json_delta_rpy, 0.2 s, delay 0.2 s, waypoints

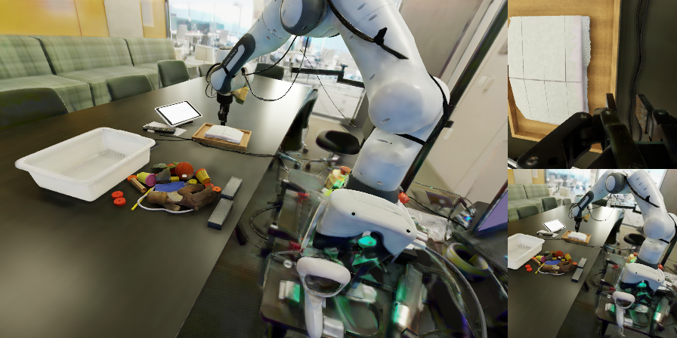R 600 -453 152, 6 -23 -97, -15 96 -24, 26. Camera 197 566 560, 17 -84 -52, -95 -28 15

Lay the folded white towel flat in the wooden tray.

{"arm": {"position": {"x": -0.7, "y": -1.0, "z": 1.1}, "rotation": {"roll": 0.0, "pitch": -0.3, "yaw": -0.2}}}
